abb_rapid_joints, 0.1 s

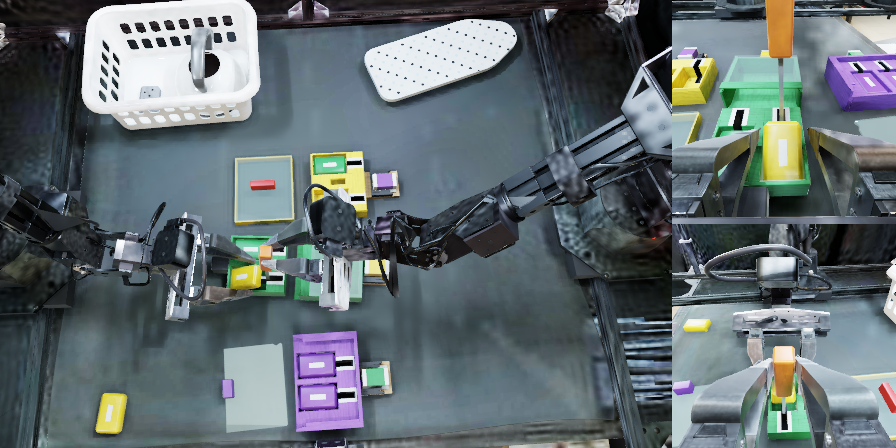R joints 14 13 31 39 -32 -28, -68 67 154, 9 94 -32, 99 -10 -1, 16. L joints -16 16 70 -11 -63 1, -66 114 44, -10 -91 -40, -99 11 1, 41. Camera -279 -7 831, 34 -2 -94, -6 -100 0
T_ROB_R: MoveAbsJ [14.1,13.4,30.8,39.1,-31.7,-27.8], vmax, fine, tool0;
T_ROB_R: g_MoveTo 16.2;
T_ROB_L: MoveAbsJ [-16.2,16.0,69.7,-11.4,-62.6,0.5], vmax, fine, tool0;
T_ROB_L: g_MoveTo 41.0;

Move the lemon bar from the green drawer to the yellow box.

T_ROB_R: g_MoveTo 0.2;
T_ROB_L: MoveAbsJ [-16.3,15.9,69.5,-11.8,-62.4,0.7], vmax, fine, tool0;
T_ROB_L: g_MoveTo 36.8;
